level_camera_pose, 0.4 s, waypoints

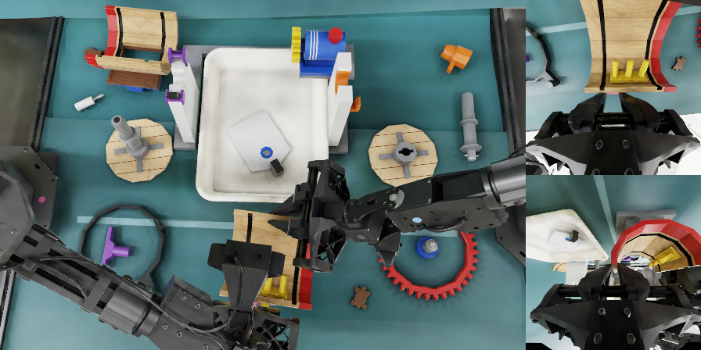R 16 681 146, -69 71 12, -18 -1 -98, 8. L -35 719 6, 4 97 23, 99 -1 -14, 25. Camera 785, -1 95 30, 100 1 0
R504670287431571512482499402008 L491680251504597523599499486025

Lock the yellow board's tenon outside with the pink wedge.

R504670286431571512482499402000 L493679251506597522599498485017
